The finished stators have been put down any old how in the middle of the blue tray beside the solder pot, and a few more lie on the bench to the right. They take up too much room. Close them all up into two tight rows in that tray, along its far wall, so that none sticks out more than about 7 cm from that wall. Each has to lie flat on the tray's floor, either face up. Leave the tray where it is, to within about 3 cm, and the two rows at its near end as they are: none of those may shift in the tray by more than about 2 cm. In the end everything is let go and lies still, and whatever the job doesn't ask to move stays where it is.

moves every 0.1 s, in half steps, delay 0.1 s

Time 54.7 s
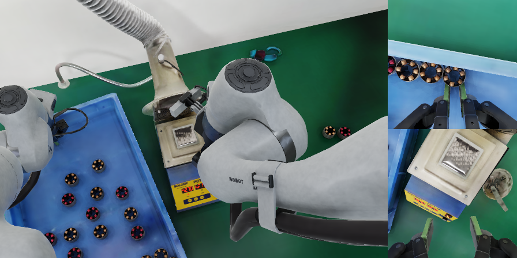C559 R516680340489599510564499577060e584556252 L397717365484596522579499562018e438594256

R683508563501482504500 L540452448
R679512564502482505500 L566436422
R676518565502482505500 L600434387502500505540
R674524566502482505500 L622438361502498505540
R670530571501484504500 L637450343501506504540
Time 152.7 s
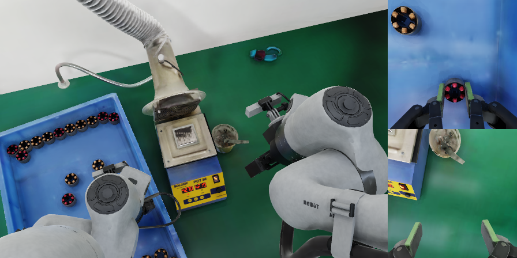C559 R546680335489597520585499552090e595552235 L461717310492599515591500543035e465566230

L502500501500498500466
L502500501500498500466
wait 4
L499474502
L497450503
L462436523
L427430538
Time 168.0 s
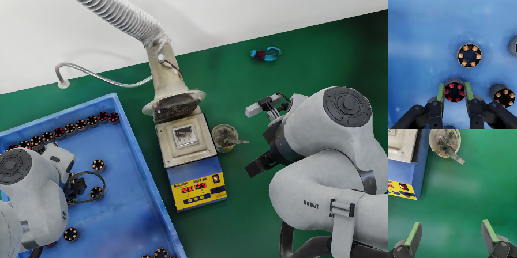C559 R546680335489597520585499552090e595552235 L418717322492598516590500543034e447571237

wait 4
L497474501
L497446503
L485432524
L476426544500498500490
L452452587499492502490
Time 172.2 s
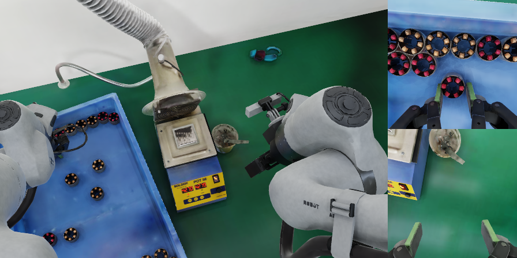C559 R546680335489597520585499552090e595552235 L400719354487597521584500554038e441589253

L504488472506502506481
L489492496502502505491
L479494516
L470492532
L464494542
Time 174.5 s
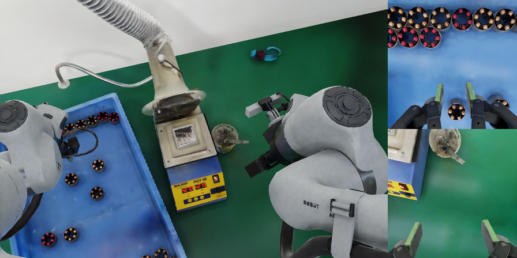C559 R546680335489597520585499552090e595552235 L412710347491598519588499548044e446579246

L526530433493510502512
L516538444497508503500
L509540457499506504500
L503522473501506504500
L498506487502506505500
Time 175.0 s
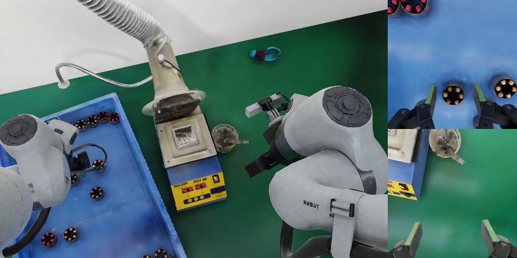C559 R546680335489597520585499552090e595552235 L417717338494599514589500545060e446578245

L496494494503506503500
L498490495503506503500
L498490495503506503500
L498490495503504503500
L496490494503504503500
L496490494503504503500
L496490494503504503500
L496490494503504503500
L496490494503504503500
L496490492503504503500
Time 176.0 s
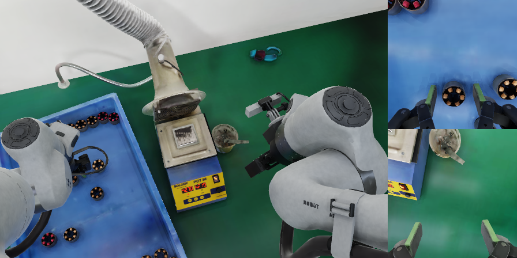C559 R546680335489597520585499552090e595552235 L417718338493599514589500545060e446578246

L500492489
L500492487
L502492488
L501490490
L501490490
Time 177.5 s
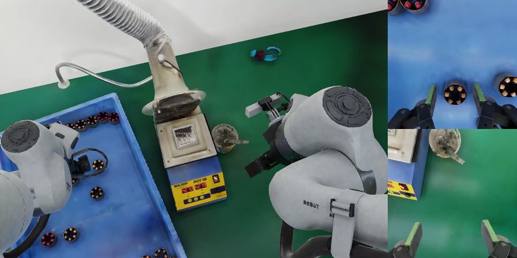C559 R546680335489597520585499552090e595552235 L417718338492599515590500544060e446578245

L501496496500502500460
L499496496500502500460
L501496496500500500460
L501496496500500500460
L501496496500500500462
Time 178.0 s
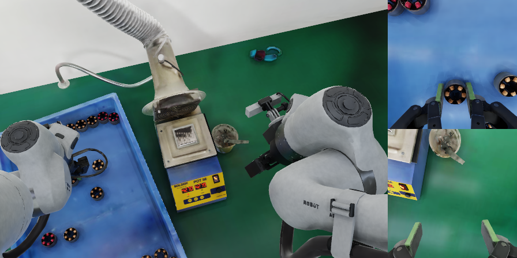C559 R546680335489597520585499552090e595552235 L417718337492599515590500543034e446578245

L501496496500500500466
L501496496500500500466
L501496496500500500466
L501496498
hold
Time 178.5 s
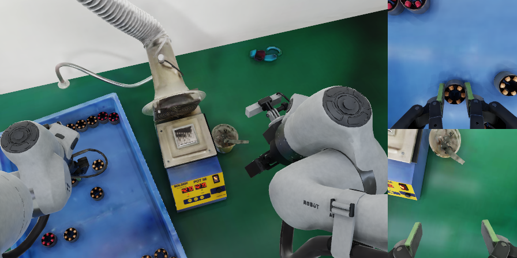C559 R546680335489597520585499552090e595552235 L417717337492599515590500543034e446577245

hold
hold
L497478509
L491456518
L469456563498490499490
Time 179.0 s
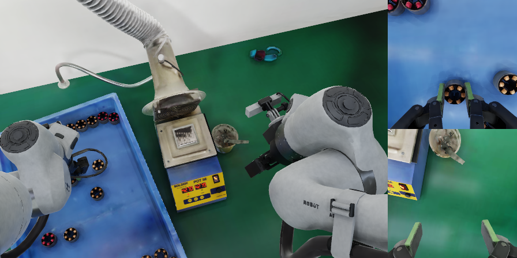C559 R546680335489597520585499552090e595552235 L417716337492598516590500543034e446577245

L445464606498480499490
L435488623496476501490
L433518629496476501490
L451550602496484501490
L468568578496490501490
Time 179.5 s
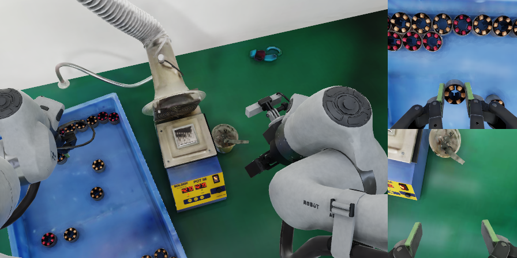C559 R546680335489597520585499552090e595552235 L409708351491598516586499550034e444580247

L483572553496494501490
L493564538496494499490
L500544530496494499490
L501528526
L503518522
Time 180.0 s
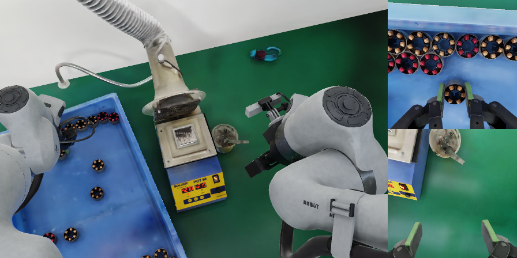C559 R546680335489597520585499552090e595552235 L405716357490598515585501552034e443589254

L504516518
L503516516
L504518514
L504518514
L504518514
L504518514
L504516514
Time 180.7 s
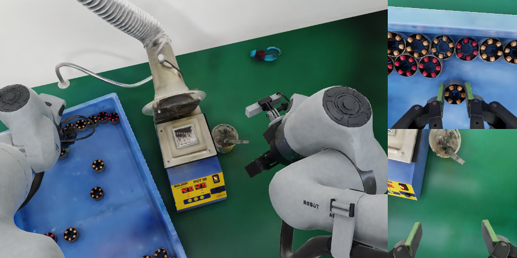C559 R546680335489597520585499552090e595552235 L405717358490598514585501553034e443590255

L502510513
L503506510
L502506505
L504506501
L502506501
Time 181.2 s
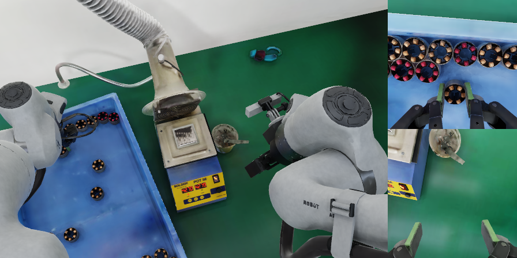C559 R546680335489597520585499552090e595552235 L405717360490599514584501554034e443592256

L502500501501500498515
L500494500501502498515
L511488481506502502515
L524482462509502505515
L534482446514502507496
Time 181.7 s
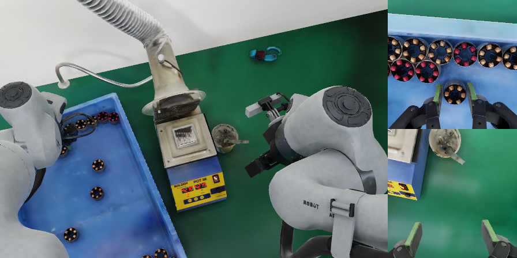C559 R546680335489597520585499552090e595552235 L405718360490598515584501554046e443592255

L542480430516500510490
L534482434514502509471
L522486444512502508479
L501486473509502505481
L484488498507502505491
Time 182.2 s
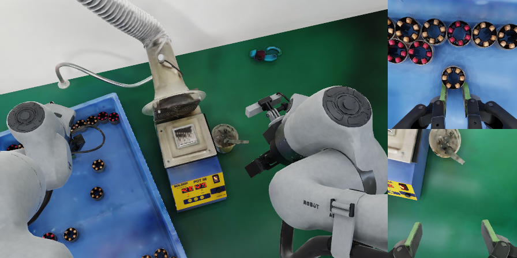C559 R546680335489597520585499552090e595552235 L410718355486597522585500553022e447587253

L472486520
L464486536
L461490545
L462496548
L474502537
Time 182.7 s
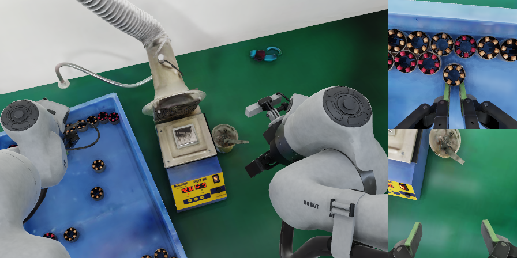C559 R546680335489597520585499552090e595552235 L406716358485596524584500554018e446588253

L487504525
L495504513
L495500513
L495498513501506503500
L495498513501506503500
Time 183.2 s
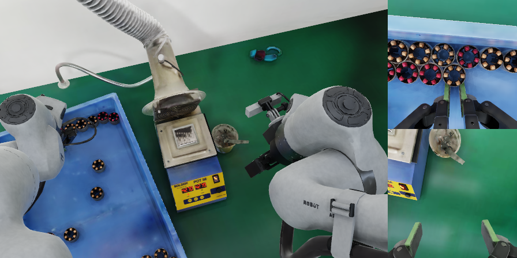C559 R546680335489597520585499552090e595552235 L404717361485596523584500554018e444591255

L495498513501506503500
L495498513501506503500
L495498513501506503500
L508482490501506503500
L520468469503506503500
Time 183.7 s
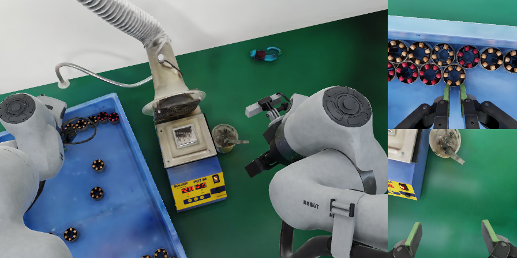C559 R546680335489597520585499552090e595552235 L404717361485596523584500554018e445590254

L527450429503506503500
L536432392503506503500
L530434343500490500540
L522442306499474497540
L514456286496444494540
L512468281496420492531
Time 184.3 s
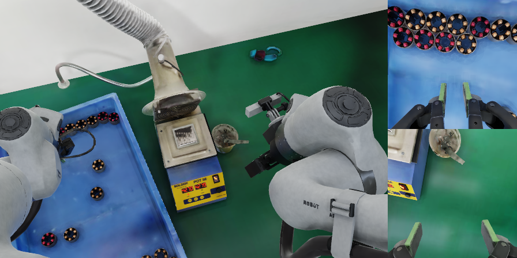C559 R546680335489597520585499552090e595552235 L406711345483596521580501561034e448579246

L514474286497406490521
L518478294498400489512
L518482313498406489500
L518484330496414486500
L525492369498436489500
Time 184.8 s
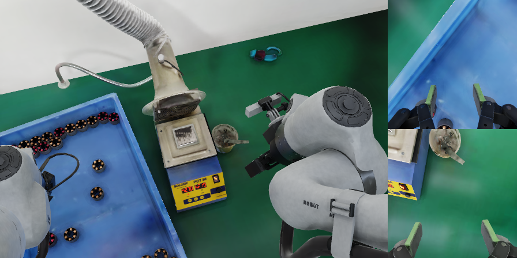C559 R546680335489597520585499552090e595552235 L404709309479598504527501596060e456567233

L532500403500456489500
L539518438503476492500
L544532458502488494500
L539540474503494497500
L533548484505498498500
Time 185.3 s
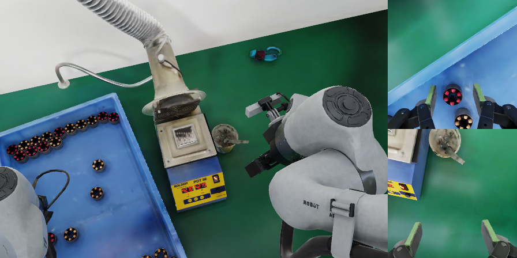C559 R546680335489597520585499552090e595552235 L407712297482598499509503600060e457565230

L518534491506498500500
L505518498
hold
L502496501507500498500
L502494501507500498500
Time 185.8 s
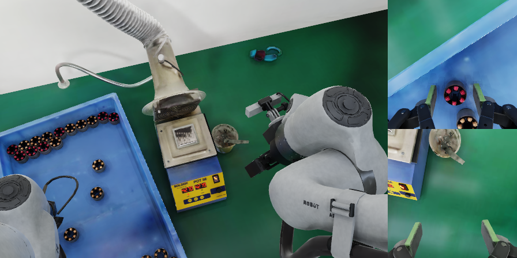C559 R546680335489597520585499552090e595552235 L410717296482598498508503600060e458567232

L504494501507500498500
L504494501505500498500
L506494502505500498500
L506494502505500498500
L506494502505500498500
L506494502505500498500
L506494502505500498500
L506494502505500498500
L504494499
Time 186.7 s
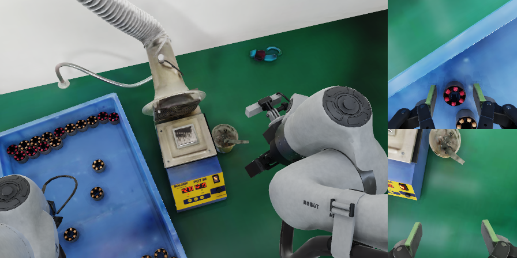C559 R546680335489597520585499552090e595552235 L410717296482598499507502600060e458567233

L503496497
L504496495
L504496495
L506496496
L506496496
L504494495
L504494495
L504494495
L504494495
L504494495
L504496495
L505496493
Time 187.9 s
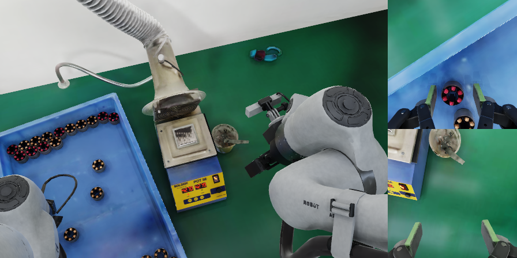C559 R546680335489597520585499552090e595552235 L410717297482598500507501600060e458567232

L503498492
L502498494500502500460
L501500496500502500460
L501500496500500500460
L499500496500500500460
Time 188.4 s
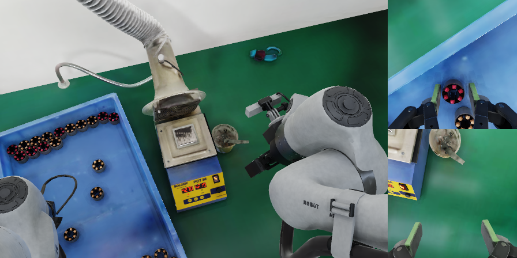C559 R546680335489597520585499552090e595552235 L410717297483598500508501600038e458566232

L499500496500500500462
L499500496500500500466
L499500496500500500466
L499500496500500500466
hold
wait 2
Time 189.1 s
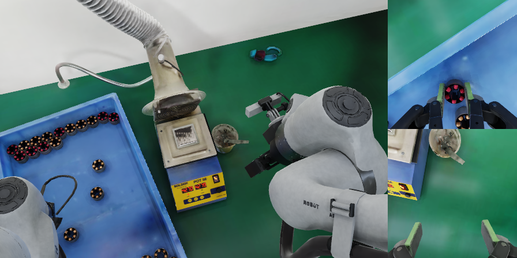C559 R546680335489597520585499552090e595552235 L410717296483598501508501600034e458566231

hold
L500474500
L500446500
L503430522
L509422539
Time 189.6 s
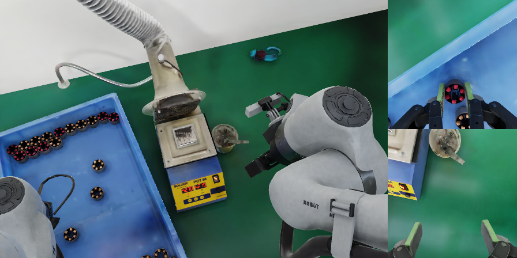C559 R546680335489597520585499552090e595552235 L409714297482598501508500600034e457565230

L514446586498526499490
L510470627497552501490
L506494663496572505490
L500516685494580504490
L497534699492580506490
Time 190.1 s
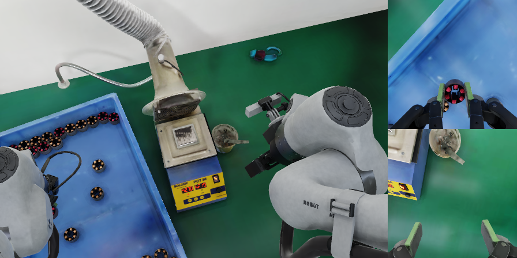C559 R546680335489597520585499552090e595552235 L412703313485598509533496594034e455564228

L497548705492580506490
L502554704490580505490
L505558701490578503490
L504564673491562501490
L505570648492546499490
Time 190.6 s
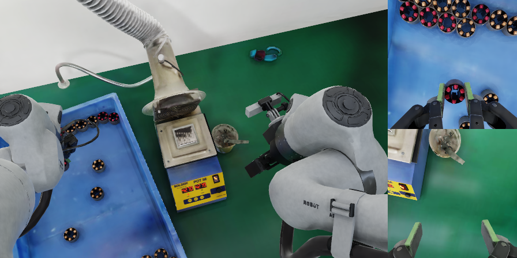C559 R546680335489597520585499552090e595552235 L413705346488598516575499566034e451576244

L504574603492526499490
L507574570492514499490
L508570543494506498490
L509566529494504498490
L510554519494502498490
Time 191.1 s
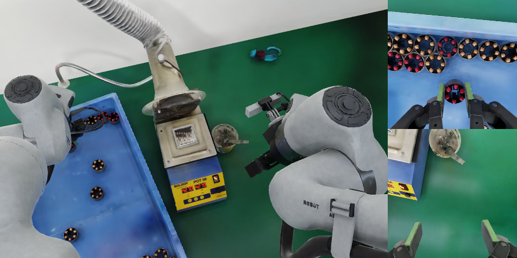C559 R546680335489597520585499552090e595552235 L412713362489598516584500554034e448589254

L510542514494500498490
L511534510
L510530508
L511530506495500496490
L511532506495500496490
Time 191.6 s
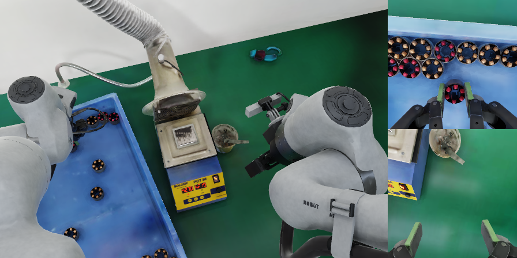C559 R546680335489597520585499552090e595552235 L412714363489598517584500554034e448591256

L511532504494500498490
L511532504494500498490
L513532505494500498490
L513532505494500498490
L513532505494500498490
L513532505494500498490
L511530504494500498490
L507522505
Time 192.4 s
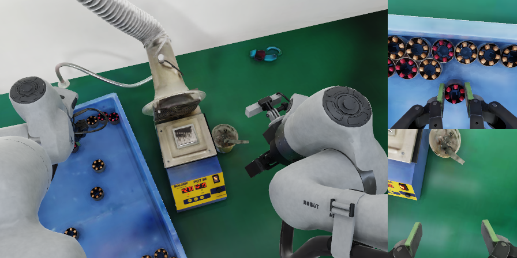C559 R546680335489597520585499552090e595552235 L413716363490598515585500553034e448592256

L501510503
L501510498
L501510496
L501510496
L501502498498500499516
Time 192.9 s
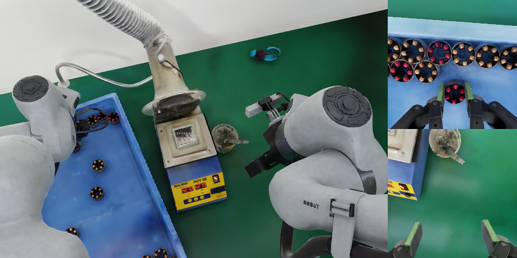C559 R546680335489597520585499552090e595552235 L413717364490598515585501553034e448593257

L499494502500502500516
L511490481506502502516
L523488459509502505510
L533488444514502509491
L539484427516500510490
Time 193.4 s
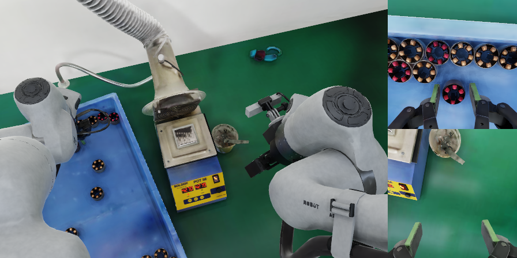C559 R546680335489597520585499552090e595552235 L415718363489598518585500552048e449593256

L532482435514500509470
L518480445512500508478
L497480471508498507481
L480484495504498506491
L471484515
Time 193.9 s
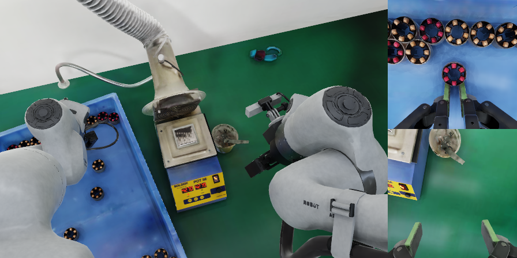C559 R546680335489597520585499552090e595552235 L418719359487596523586499552018e451589254

L463486532
L458488540
L457492544
L467496533
L479498522
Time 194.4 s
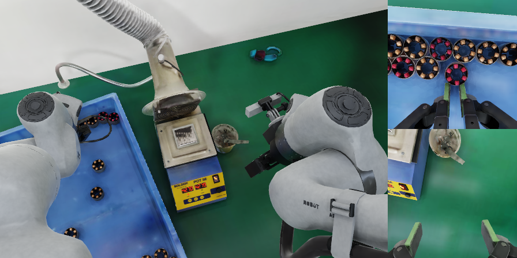C559 R546680335489597520585499552090e595552235 L413717364486596524585499553018e450591256

L491498514
L493494513
L494494511
L494494511503504503500
L494494511503504503500
L494494511503504503500
L505482491502504505500
L516468472502504505500
L527450442502504505500
L538430410
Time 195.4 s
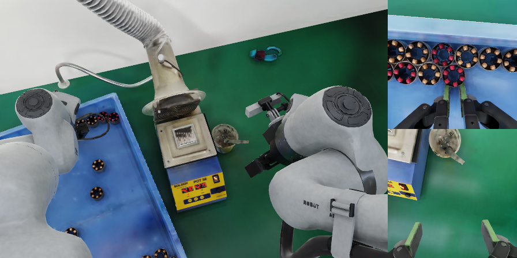C559 R546680335489597520585499552090e595552235 L412717364486596523585500553018e449591255

L539430359499504502540
L536436315497502501540
L530452284494506498540
L528464266491508497531
L530470267489512494521
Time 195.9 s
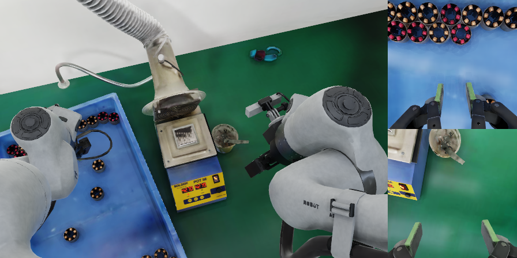C559 R546680335489597520585499552090e595552235 L417711345486596523586501551044e452578245

L532470274487514493512
L529470298489516494500
L526470320491514495500
L524482360497512497500
L522496391501508498500
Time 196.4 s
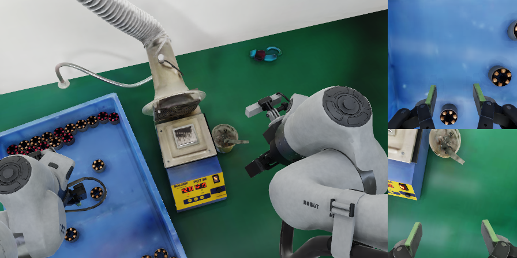C559 R546680335489597520585499552090e595552235 L420711313491599514589502546060e450565230

L521514418503506499500
L520528437
L519536452
L516540461
L507526473
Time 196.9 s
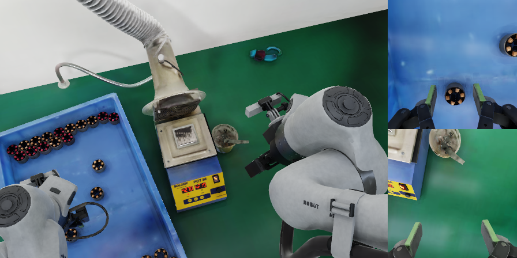C559 R546680335489597520585499552090e595552235 L423715302492599514590501543060e449563227

L502510484
L500498489
L501492492
L501490492
L501490492
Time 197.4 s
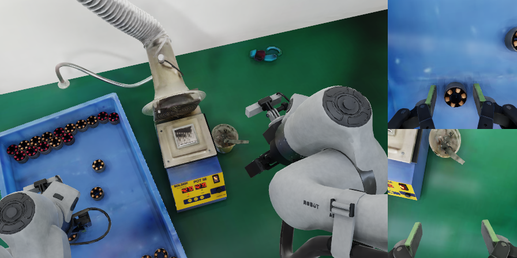C559 R546680335489597520585499552090e595552235 L424718301492599514590501543060e449564229

L501492490
L501492490
L502492488
L502492488
L502492488
L502492488
L502492488
L504492489
L504492489
L507490486
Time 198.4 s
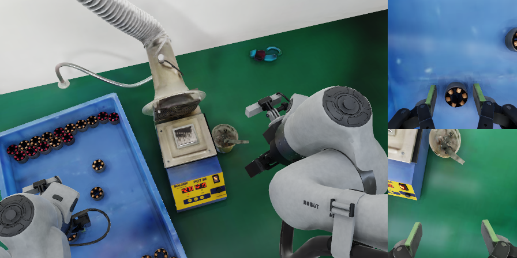C559 R546680335489597520585499552090e595552235 L423718300492599515590501543060e449564229

L510490482
L510490484
L508488488
L507490492500500500460
L506490494500500500460
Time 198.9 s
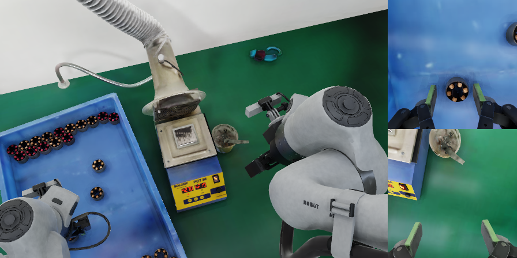C559 R546680335489597520585499552090e595552235 L424717299492599515590501543058e449564228

L506492496500500500460
L506494496500500500460
L506494496500500500462
L506494496500500500466
L506494496500500500466
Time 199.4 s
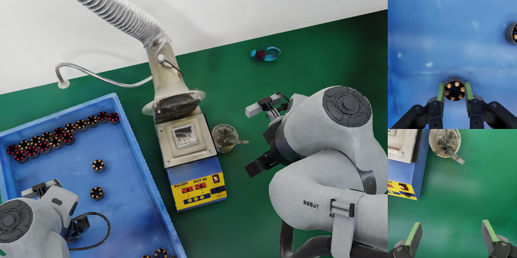C559 R546680335489597520585499552090e595552235 L424717298492599515590501543034e449563227

L505494498500500500466
L505494498
L505494498
L505494498
L505494498
L506470500
L505444504
L502434543
L499434580498496499490
L494456630498492499490
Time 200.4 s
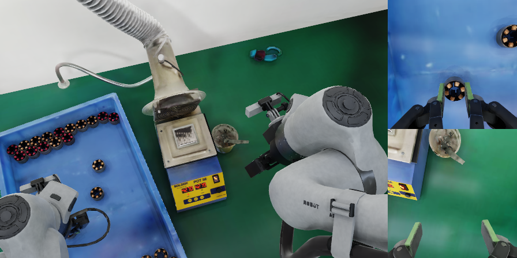C559 R546680335489597520585499552090e595552235 L425710302493598517590499543034e450562225

L488480666496490501490
L482504687495488502490
L482526700492488504490
L483540704492486504490
L483546708493486502490
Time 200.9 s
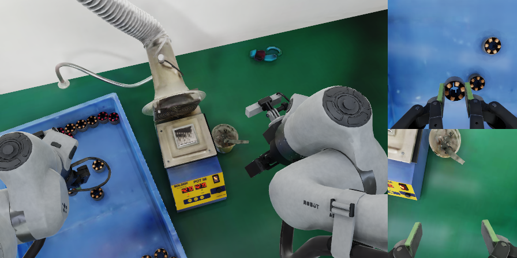C559 R546680335489597520585499552090e595552235 L424702331492598517588499547034e451567232

L485548698493486502490
L484546689496486501490
L483564651496488501490
L483580615496490501490
L484586575494492498490
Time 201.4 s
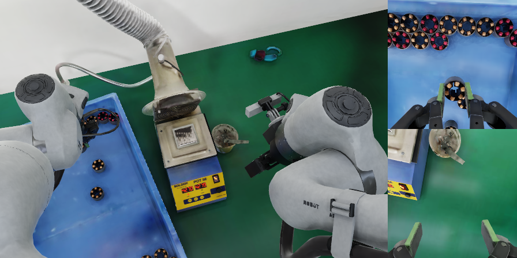C559 R546680335489597520585499552090e595552235 L423706360490598516586500551034e452582249

L486582550494494498490
L490572535494494498490
L491560525496494499490
L493546519496494499490
L495536513497496497490
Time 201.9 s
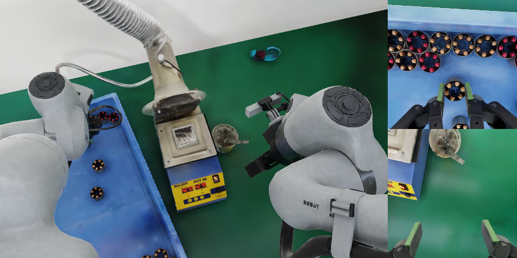C559 R546680335489597520585499552090e595552235 L422715365490598515585501552034e452591256

L494530511497496497490
L495526509497496497490
L494526506
L496526505
L496528505
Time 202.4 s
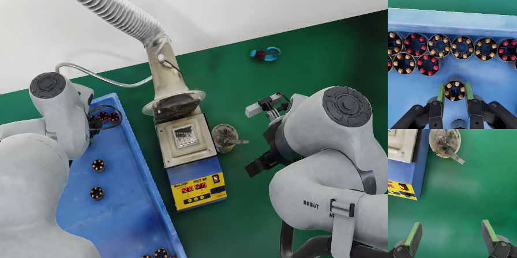C559 R546680335489597520585499552090e595552235 L422715366490598516585501552034e452592257

L496528505
L496528505
L496528505
L496528505
L494524504
L494518504
L497510503
L500510500
